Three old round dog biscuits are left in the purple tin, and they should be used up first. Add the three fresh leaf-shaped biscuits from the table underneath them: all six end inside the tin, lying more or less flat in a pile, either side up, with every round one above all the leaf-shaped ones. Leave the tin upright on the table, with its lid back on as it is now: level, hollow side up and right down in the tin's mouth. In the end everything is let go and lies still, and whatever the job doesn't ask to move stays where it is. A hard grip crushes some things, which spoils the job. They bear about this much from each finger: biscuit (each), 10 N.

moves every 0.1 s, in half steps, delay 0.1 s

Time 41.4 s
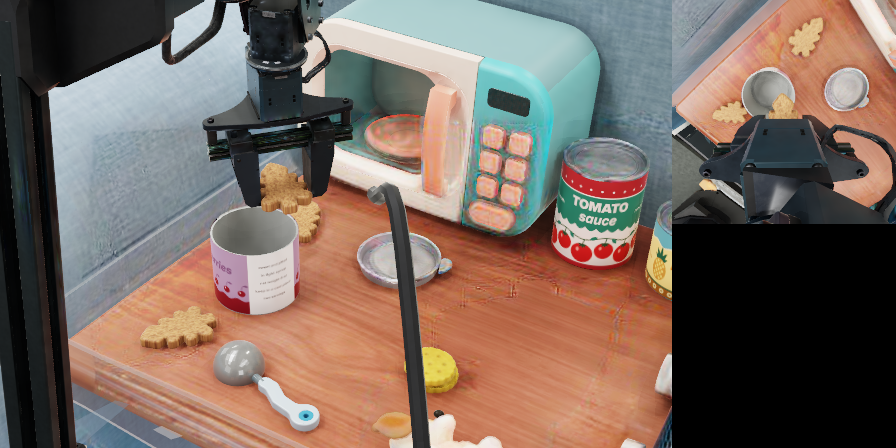C535 R491604406500600504403501474035

R473508514494496500500
R486514505
R496520496
R501520492
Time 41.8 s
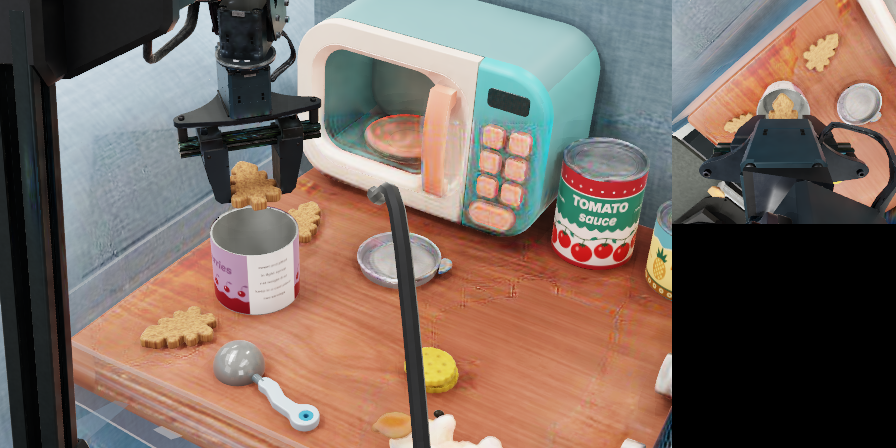C535 R486606409500600502404500473035

R502516494
R501516492
R502518494
R502518496
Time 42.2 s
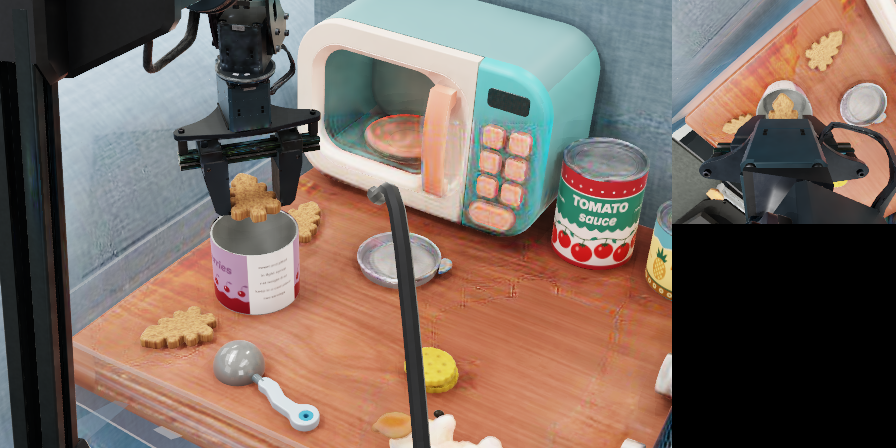C535 R486608409500600502404500473035

R502514496
R502508496
R502506496
R502504496
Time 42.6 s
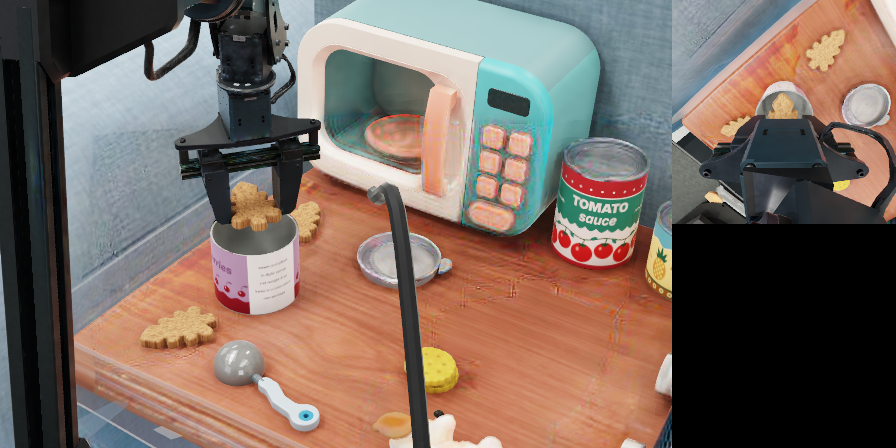C535 R486610409500600502404500473035

R502504496
R502504496
R502504498
hold
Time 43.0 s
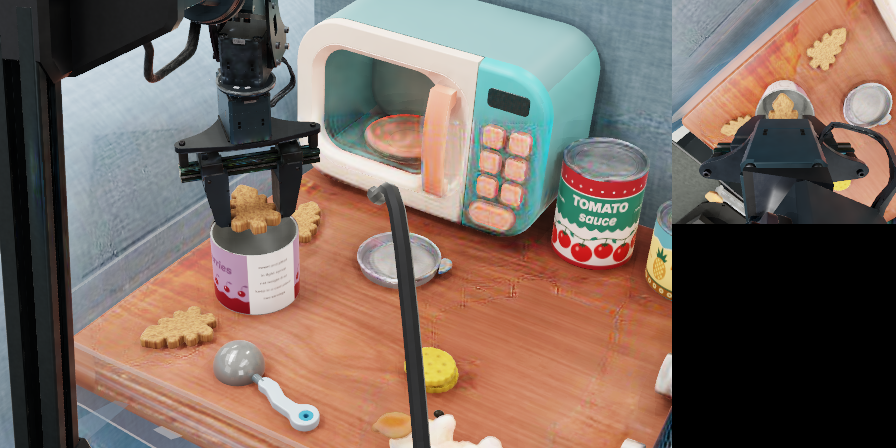C535 R486610409499600501404500473035

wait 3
R504506498
R506512496
R508514495
R508508497
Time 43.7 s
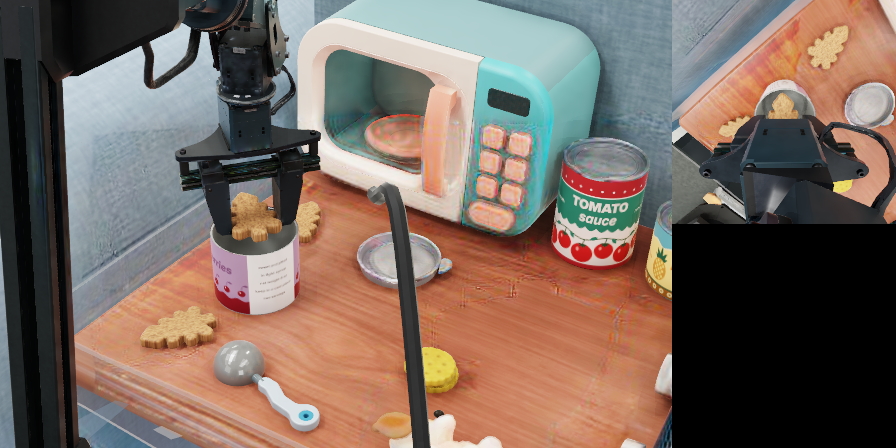C535 R486612408500600501404500473035

R506510498
R504512500
R504510500
R504508498
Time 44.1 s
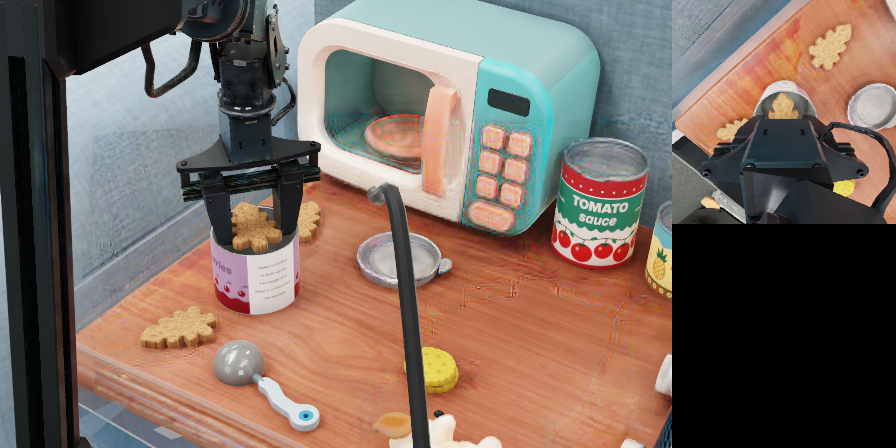C535 R486614408500600501404500473035

R504506498
R504502500498500500514
hold
R502502498498500500496
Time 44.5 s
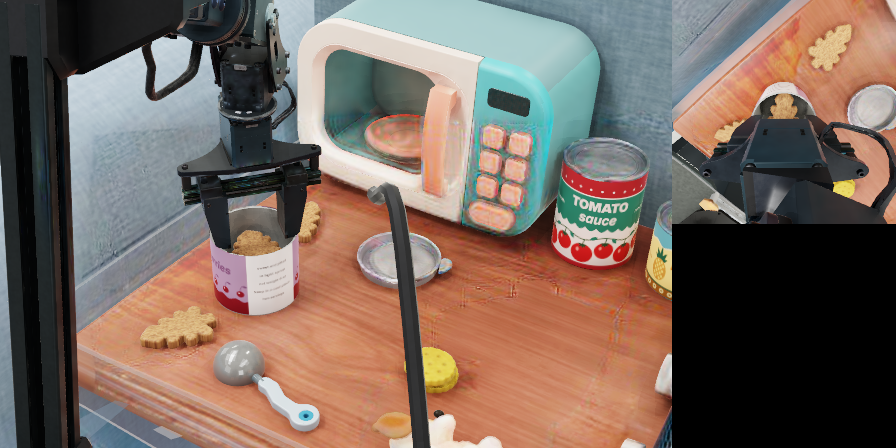C535 R486614409500600502404501472043

R504504494496500500494
R504504496496500500494
R502500498
hold
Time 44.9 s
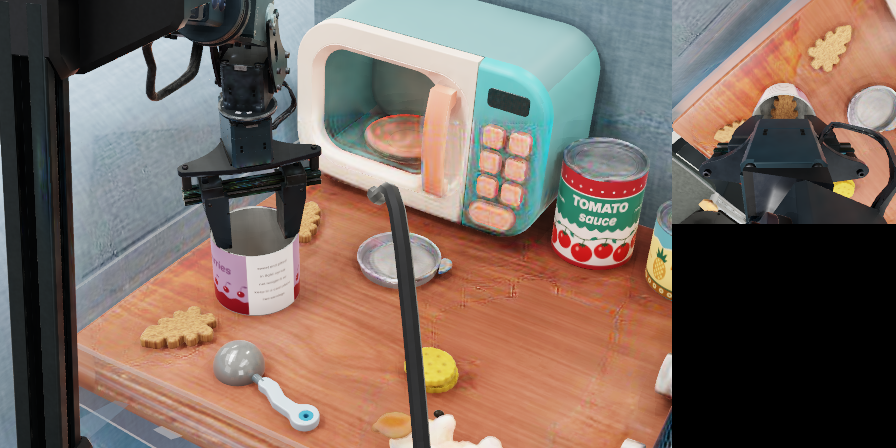C535 R486615409500600501404500472038

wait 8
R502488506504500500500
R503478508506500500500
R502464506
R500454502
R506464522502516500500
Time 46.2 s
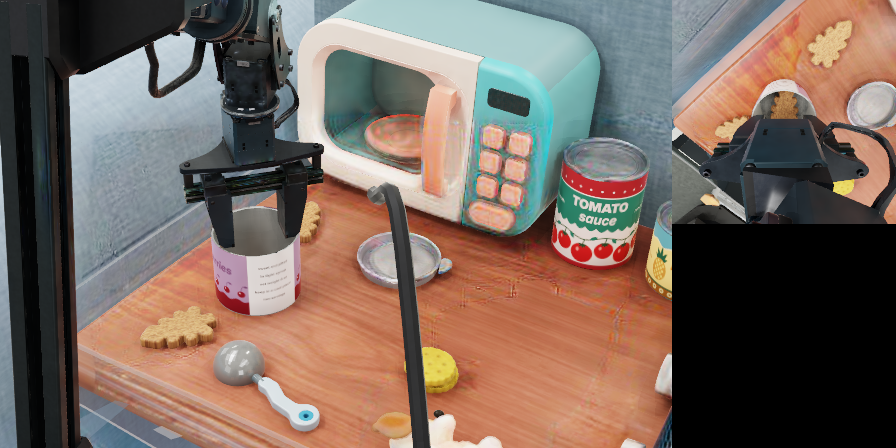C535 R487613408500600499404500472037

R509482537502530500500
R514496547502534500512
R516508549498534500512
R516510549498532500507
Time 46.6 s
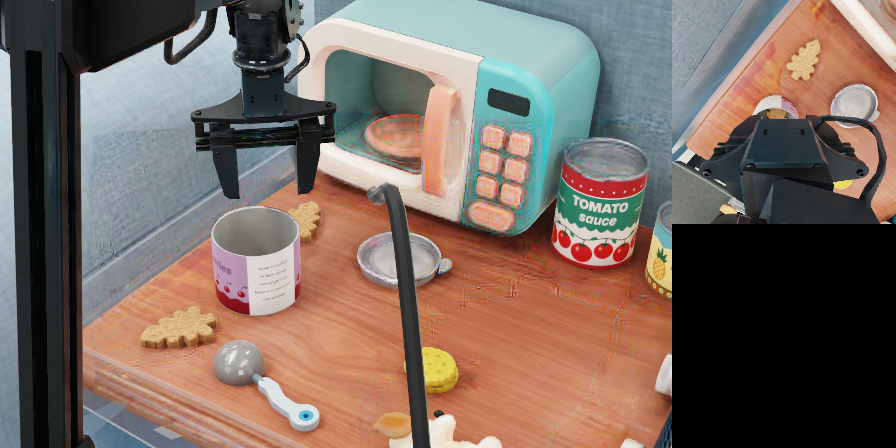C535 R489608416500600501400500492045

R516512549500532500500
R516514547500534500500
R516518547500532500500
R511528535500530500500
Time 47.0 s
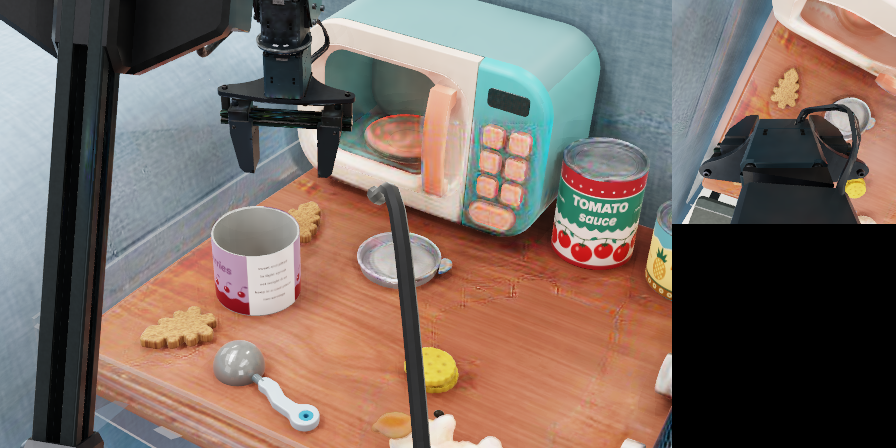C535 R492610426500600501401500516049

R506534522500526500500
R501528516502520500500
R501520508502518500500
R500516504502516500500
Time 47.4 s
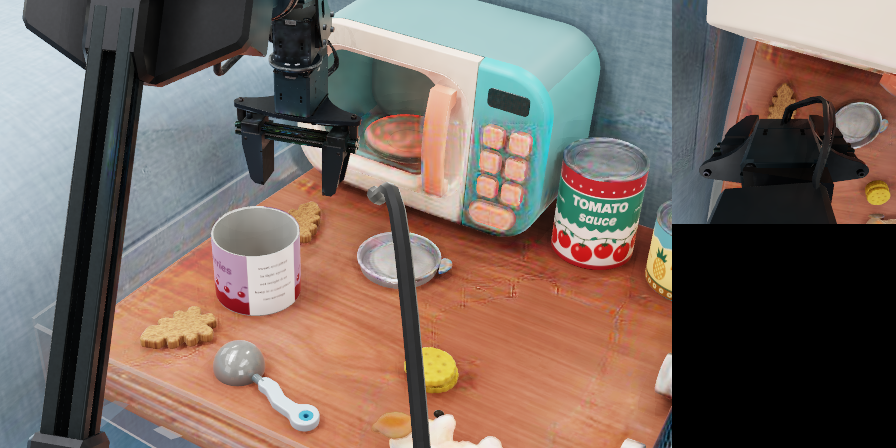C535 R494616429500600499406500534049

R498514502502512500500
R498512502502512500500
R498512500500510500500
R498514502
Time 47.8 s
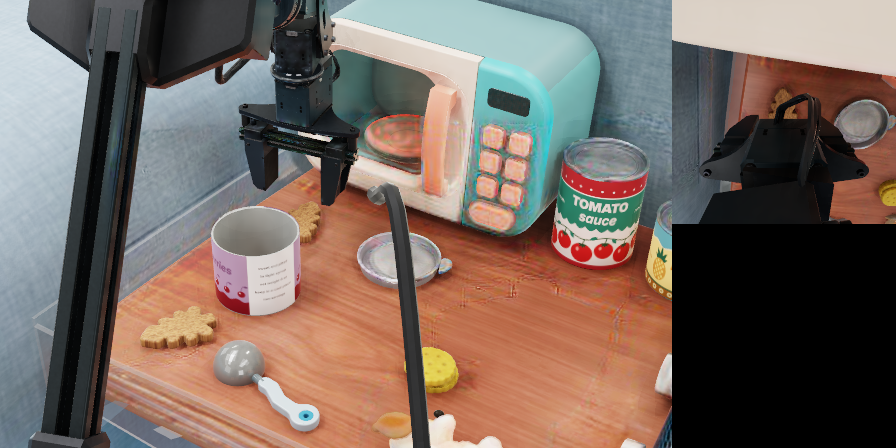C535 R494619429500600499409500542049

R498516504
R498510504
R498502504
hold
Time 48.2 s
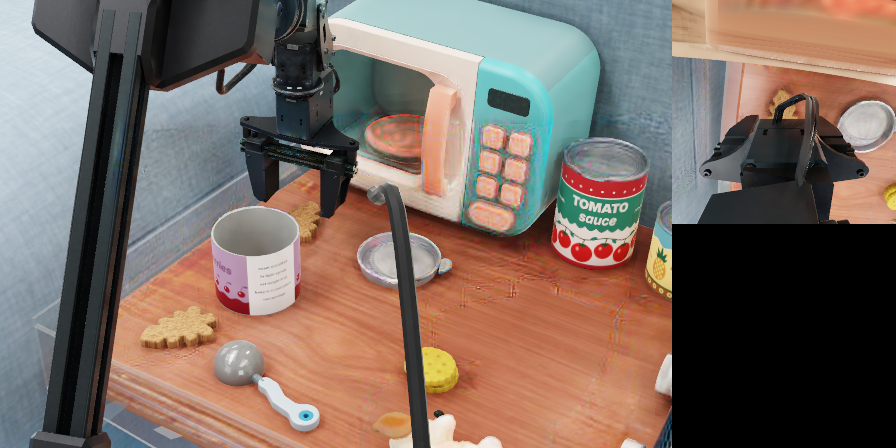C535 R494621429500600498410500543049

R498498504
R498498504
hold
R498498504
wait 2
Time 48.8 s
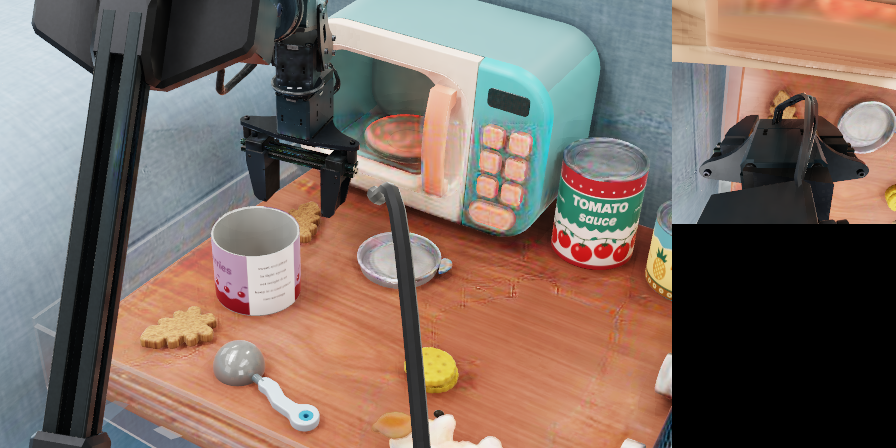C535 R494621429500600499410500543049

hold
R498510500
R500520500
R498526498
R498526498
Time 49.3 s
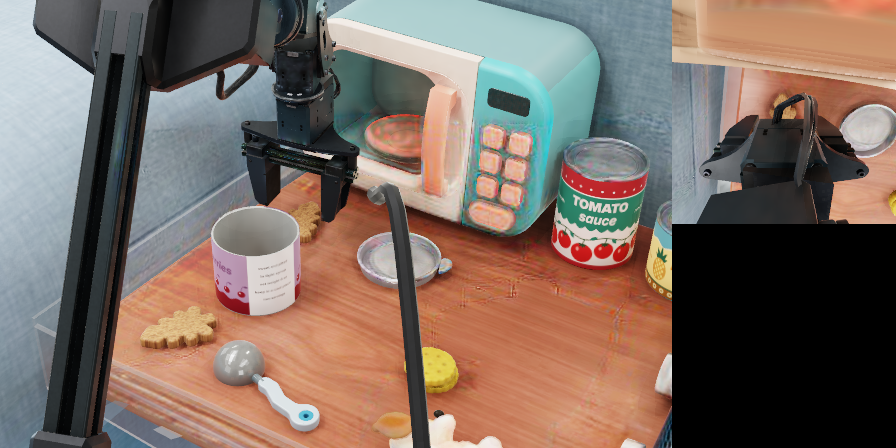C535 R494623430500600500410500544049

R498518498
R498512498
R498506498500500500495
R500504498500500500495
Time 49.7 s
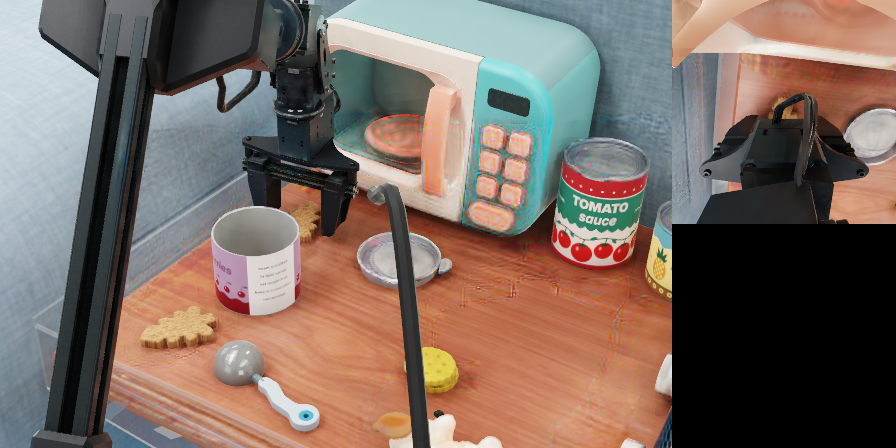C535 R494626430500600500410500544048

R498502498500500500494
R498502500500500500494
R498500500500500500494
R500500500500500500494
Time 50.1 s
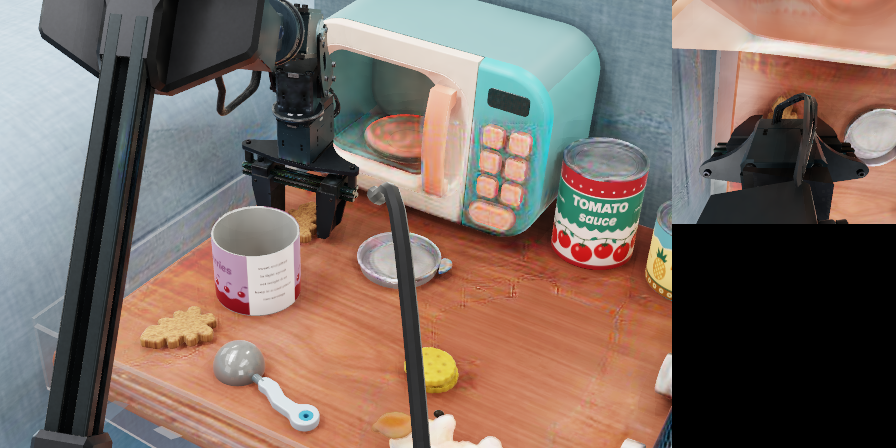C535 R494627429500600500410500544040

R500500500500500500494
R500500500500500500495
hold
hold
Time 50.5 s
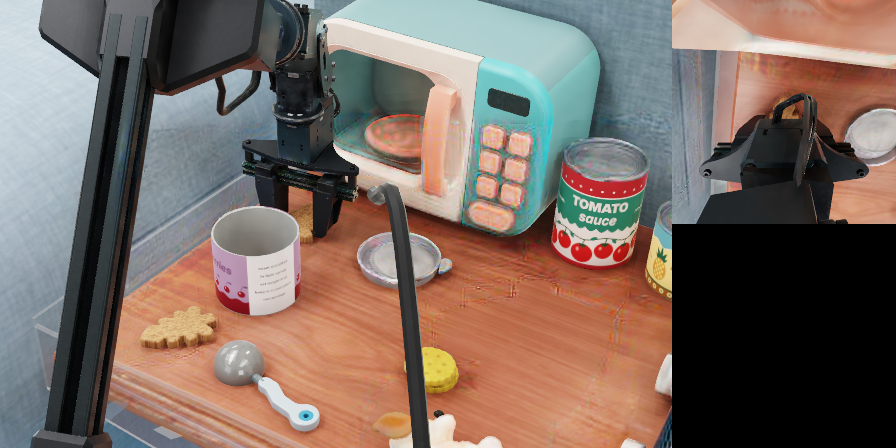C535 R494627429500600500410500544035

hold
R500486504
R503474510504500500500
R498442506504488500495
R490416501502476500507
R484410479502474500500
R481418457500476500500
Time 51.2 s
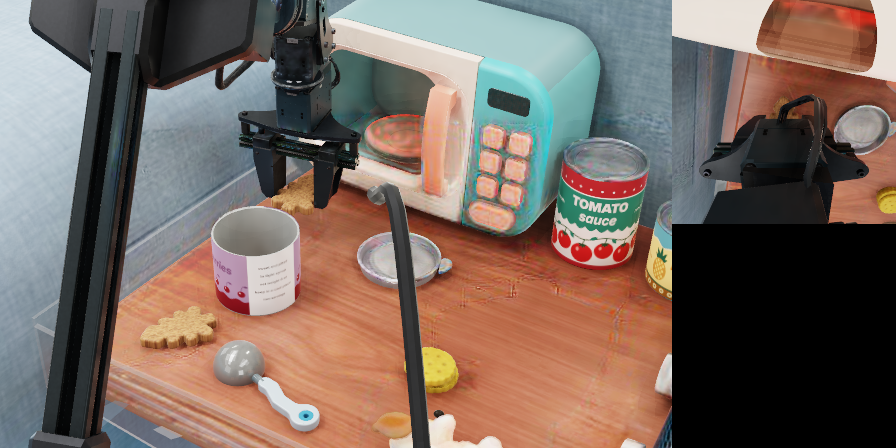C535 R494617429500600501407500536034

R478440442498478500500
R475460436500478500500
R478472451502482500500
R481480457504484500500
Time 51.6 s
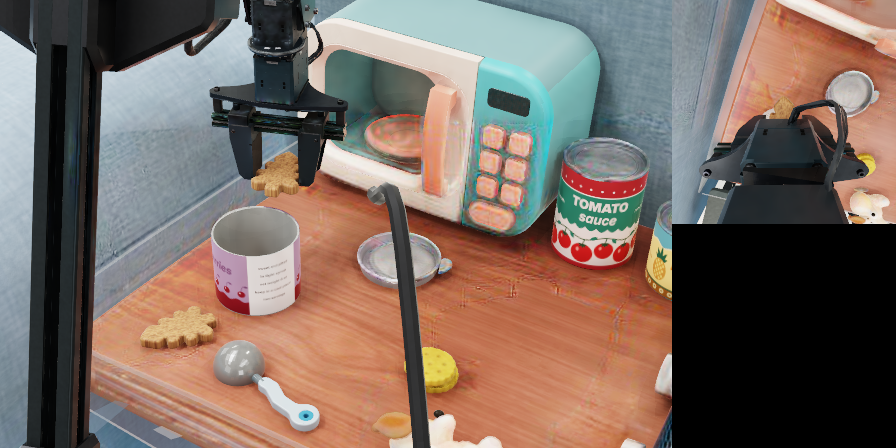C535 R490608418500600499402500522034

R481488459502484500500
R481490461500486500500
R484488471504488500500
R491502485502488500500
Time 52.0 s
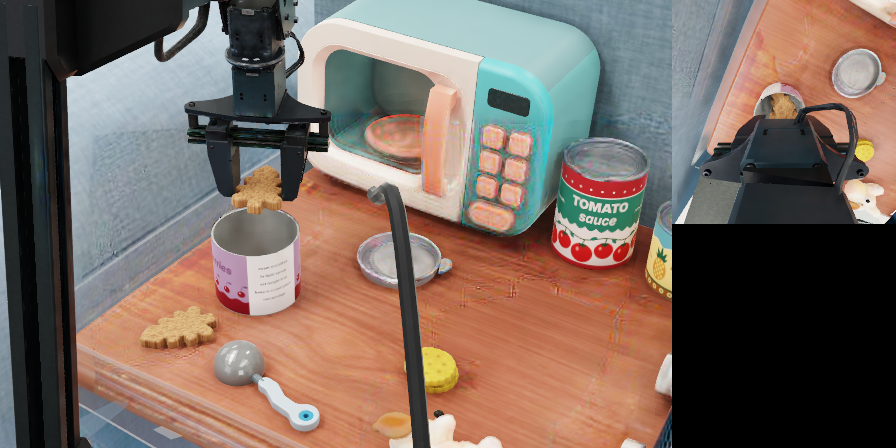C535 R487606409500600499401500513034

R496510496500486500500
R496516500500488500500
R496516500498490500500
R496514498498490502500
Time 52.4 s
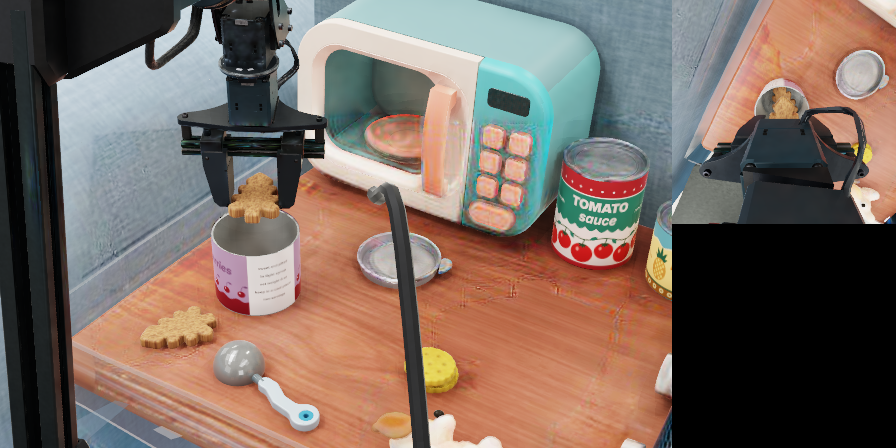C535 R487607408500600501400500506034

R496516498498494502500
R496518498
R496514500
R496508500
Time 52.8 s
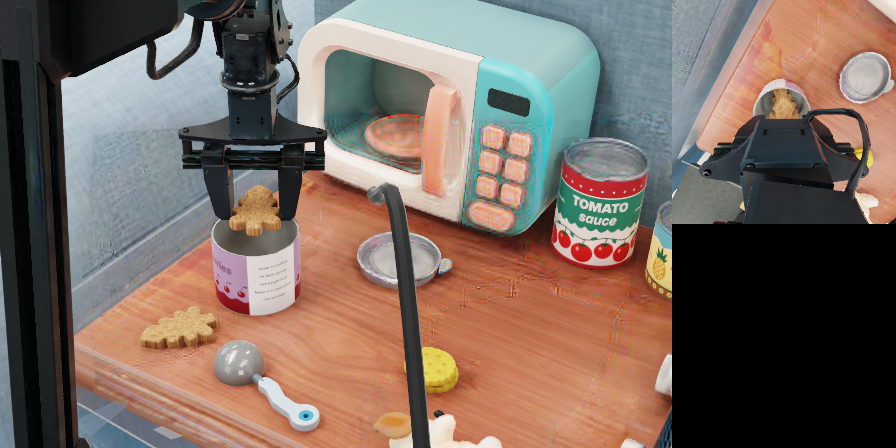C535 R487610408500600500400500503034

hold
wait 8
R498506500
R498514498
R498514500
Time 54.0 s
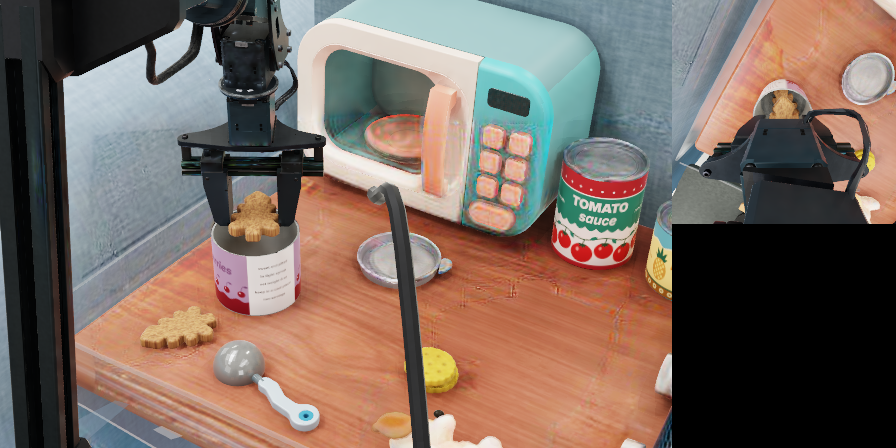C535 R487611408500600500400500503034

R500514500
R500514500
R500512500
R500510500
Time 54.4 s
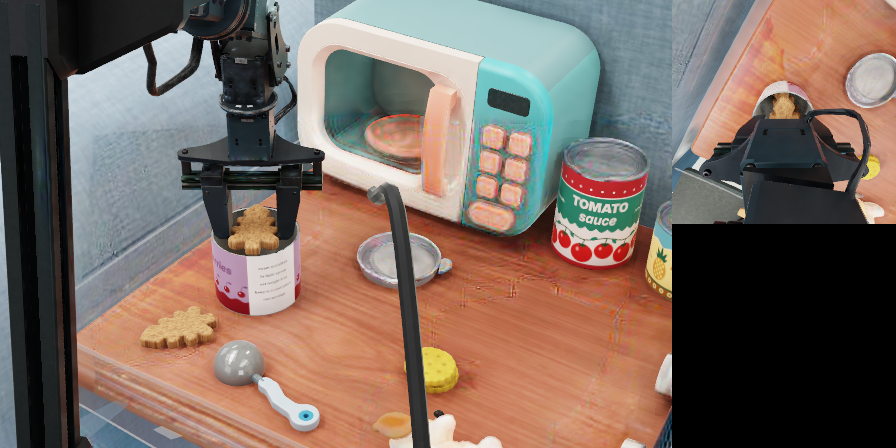C535 R486614408500600500400500502034

R500506500
R500502500500502500514
hold
R500500500500502500496
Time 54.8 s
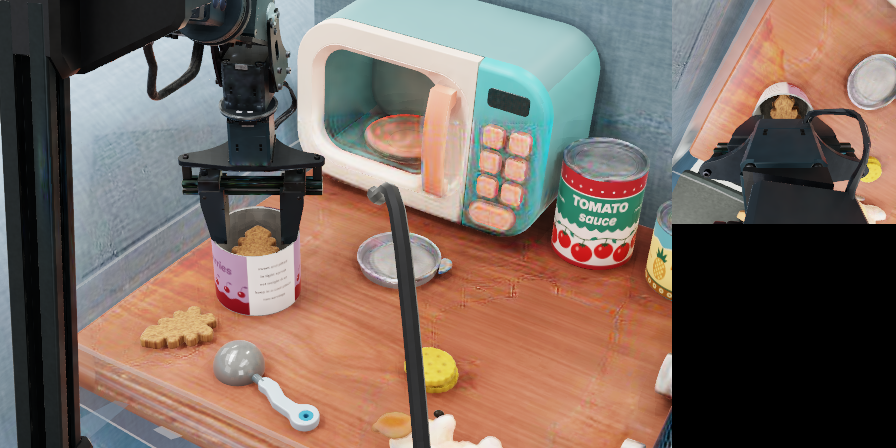C535 R486614409500600501400500502042

R500504498498502500494
R500504498498500500494
hold
hold
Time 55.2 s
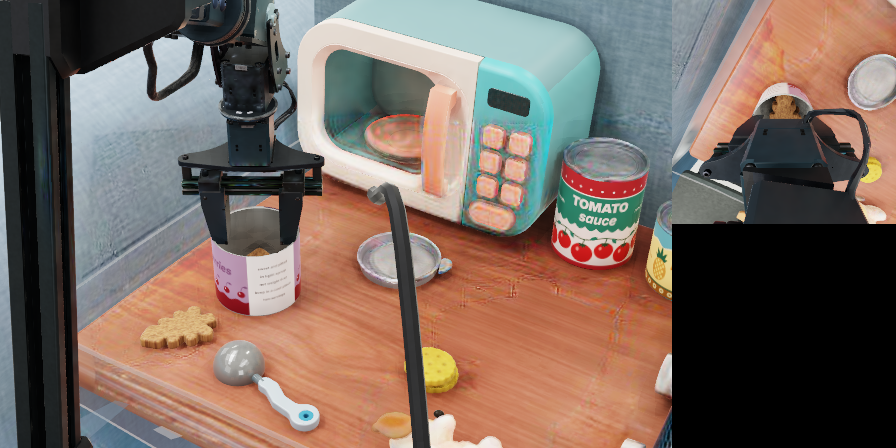C535 R486615409500600500400500502037

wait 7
R500488504504500498500
R503476508506500498500
R500462506
R500454504
R493460492502516500500
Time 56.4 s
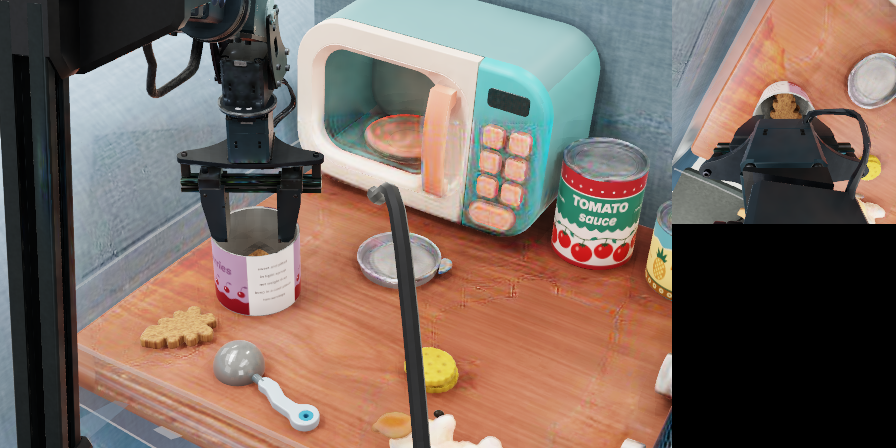C535 R486613408500600499400500502037

R487478481500532500500
R480490479502536500513
R476496478502536500513
R476496480504534500507
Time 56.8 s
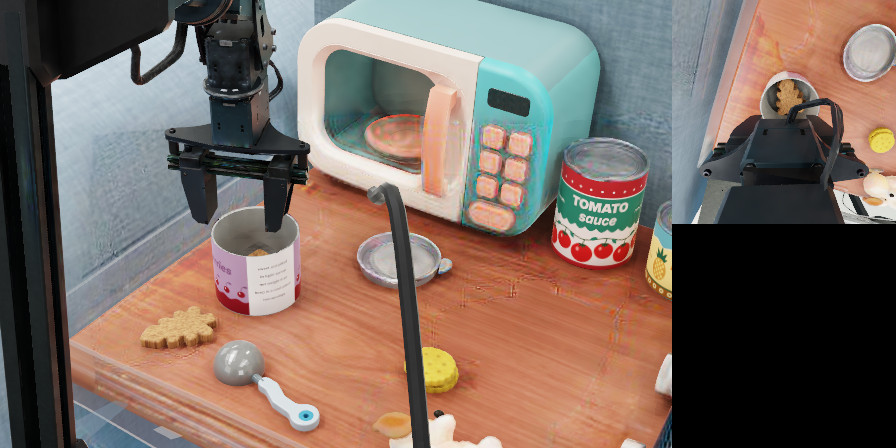C535 R484610405500600499403500525045

R477498482506534500500
R477500482504536500500
R479498482504536500500
R477500482506534500500
